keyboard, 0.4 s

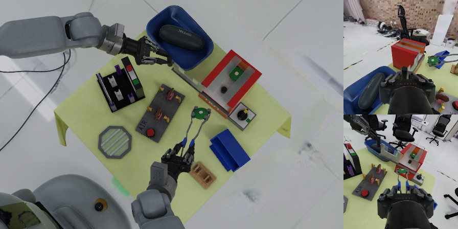R 51 1273 190, 37 65 67, 93 -27 -26, 35. L -7 1268 469, 84 53 -10, -12 0 -99, 19. Camera 1448, 0 98 22, 100 0 0

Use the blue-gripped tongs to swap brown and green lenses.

R> a9 f19 w10 i14 e9 x10 L> x6
